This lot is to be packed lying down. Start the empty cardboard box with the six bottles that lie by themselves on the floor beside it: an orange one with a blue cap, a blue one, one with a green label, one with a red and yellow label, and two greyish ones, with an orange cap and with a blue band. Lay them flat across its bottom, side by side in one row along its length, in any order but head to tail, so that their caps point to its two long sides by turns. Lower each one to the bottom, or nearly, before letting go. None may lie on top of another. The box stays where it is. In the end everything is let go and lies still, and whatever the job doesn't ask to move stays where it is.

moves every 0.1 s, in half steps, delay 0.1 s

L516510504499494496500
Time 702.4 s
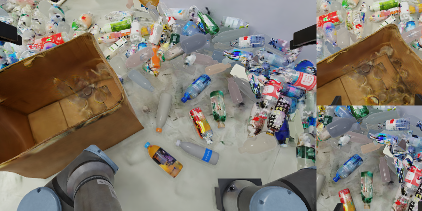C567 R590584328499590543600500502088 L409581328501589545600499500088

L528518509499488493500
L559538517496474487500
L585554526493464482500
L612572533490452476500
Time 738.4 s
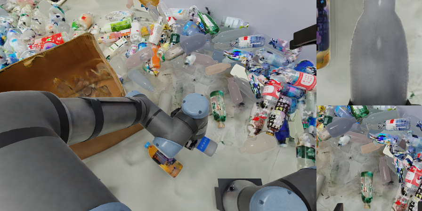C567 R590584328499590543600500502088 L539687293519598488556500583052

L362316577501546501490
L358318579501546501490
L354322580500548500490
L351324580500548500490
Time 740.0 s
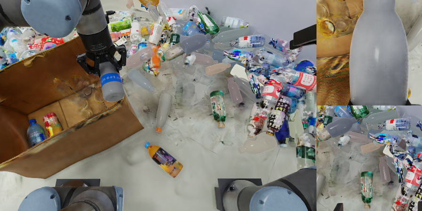C567 R590584328499590543600500502088 L459624330505597475596502527052

L425518512497506500490
L455514505
L476508501
L489504500
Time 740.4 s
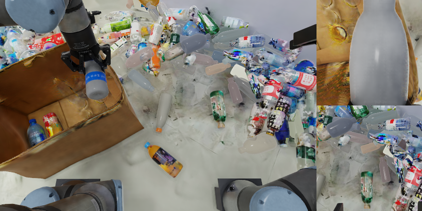C567 R590584328499590543600500502088 L448626332504596474597502524052

L494502500
L496502499
hold
hold
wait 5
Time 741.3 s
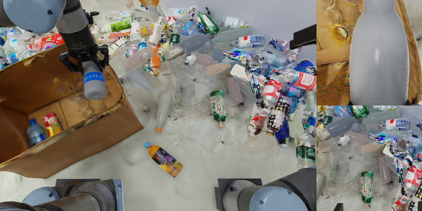C567 R590584328499590543600500502088 L447627332504596474597502523052

hold
L480510503500498503490
L459522504
L421556502500496506490
L388586501500494506490
L366624489500494508490
L356650480501494510490
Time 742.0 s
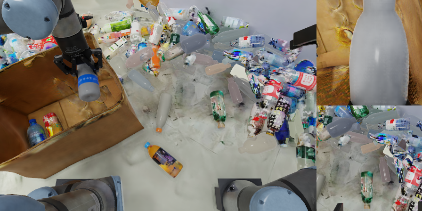C567 R590584328499590543600500502088 L439632333503596474597504525052

L362674463504494513490
L372688450506494514490
L384696440506492514490
L394702436506488514490
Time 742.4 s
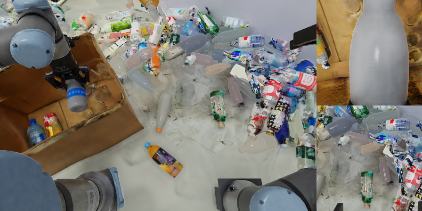C567 R590584328499590543600500502088 L422652330499597475596508528052

L397704439501480513490
L397708442497472511490
L398710451491466511490
L401712457489462511490
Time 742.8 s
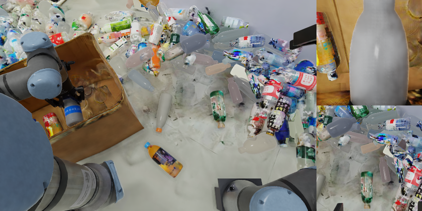C567 R590584328499590543600500502088 L409677323495597476593513535052

L417702461489468508490
L431692464490472507490
L449666469493482504490
L463644472494488503490
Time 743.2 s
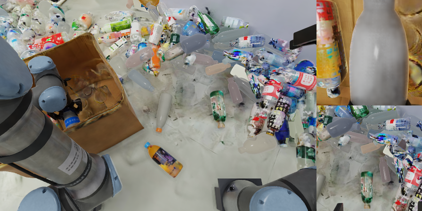C567 R590584328499590543600500502088 L398701318495596472587518546052

L475614474497492500490
L480592477
L485570482
L489556486
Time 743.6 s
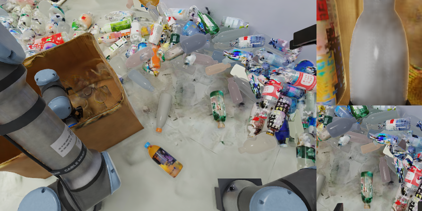C567 R590584328499590543600500502088 L394716315495595470585520550052

L493540490500500500515
L496528493500500500515
L499518496499500501515
L500510497500500500515
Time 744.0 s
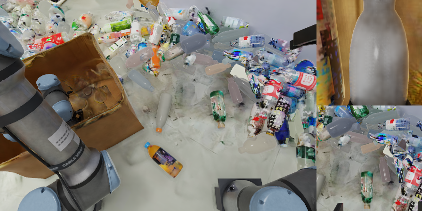C567 R590584328499590543600500502088 L393721314496595470584520550053

L500506497500500500515
L501504499
hold
hold
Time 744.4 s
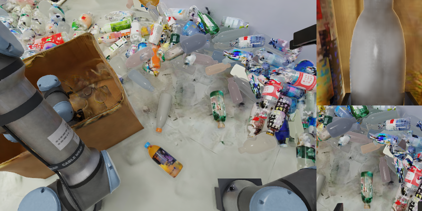C567 R590584328499590543600500502088 L393722314495595470584520550067

hold
hold
L501488504
L503472508
L507442516
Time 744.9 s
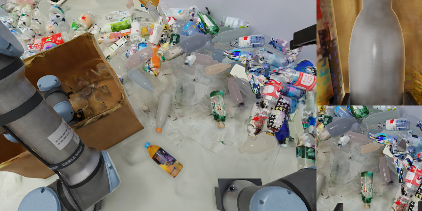C567 R590584328499590543600500502088 L393722314496595470584520550068

L510416524
L528376526503502500500
L547346524506504497500
L569322516510506496500
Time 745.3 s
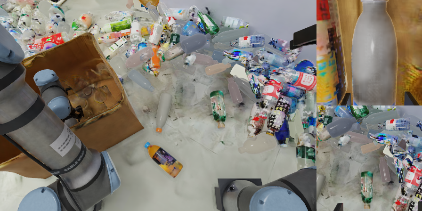C567 R590584328499590543600500502088 L394713316496595470585519550068

L588308509511508494500
L603300502513510493520
L613298495514510492520
L620298496514510492520
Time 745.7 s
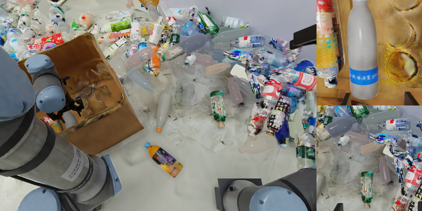C567 R590584328499590543600500502088 L404691318497597474586515548068

L620298499514510492520
L624298506513510490509
L626298510511510489500
L634302519510510490500
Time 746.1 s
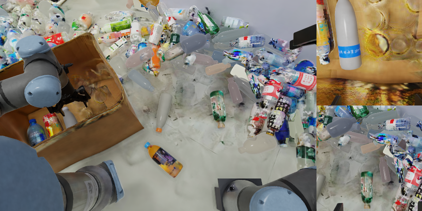C567 R590584328499590543600500502088 L418667318500598480589510545087

L641306523509512489500
L657320528507512490500
L670334529507512490500
L689360532507512493500
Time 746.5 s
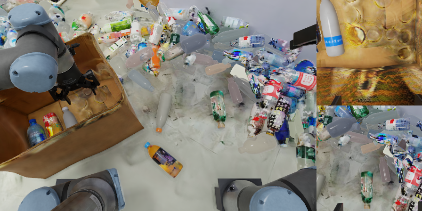C567 R590584328499590543600500502088 L434644321503599483591504541087

L702384533507512493500
L716422536507514496500
L725452536506514497500
L729488538504514499500
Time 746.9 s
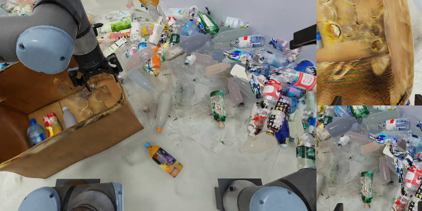C567 R590584328499590543600500502088 L458630326505599486593500536087

L730516539503514500500
L730540539503516500500
L729558541503516500500
L725574539503516500500
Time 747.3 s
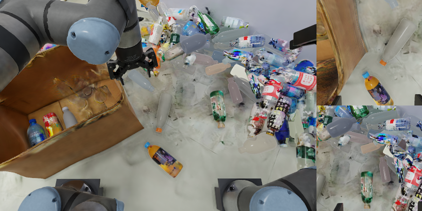C567 R590584328499590543600500502088 L485630331505599487595500530087

L722584539501516501500
L719594536501518501500
L716600536501518501500
L713606536500518500500
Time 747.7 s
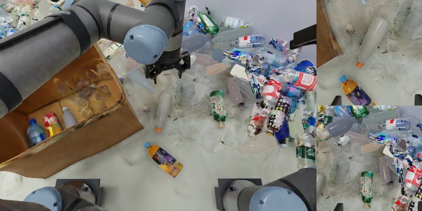C567 R590584328499590543600500502088 L511640336503599487597500524087

L712612535501518499500
L709618535501518499500
L705622533501518499500
L701630532501518501500
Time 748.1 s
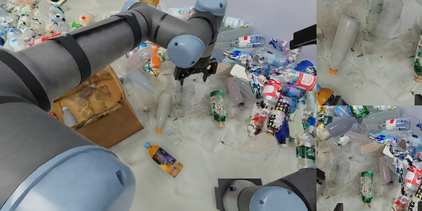C567 R590584328499590543600500502088 L536653340502599487599500516087

L695636532501518501500
L685648528501518501500
L677658525501516501500
L655670518500514500500
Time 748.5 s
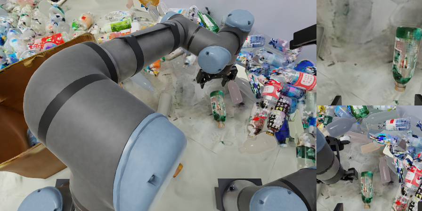C567 R590584328499590543600500502088 L560670345501599488600500509087

L637678511500512500500
L605670503500510500500
L579660498500508500500
L551630495
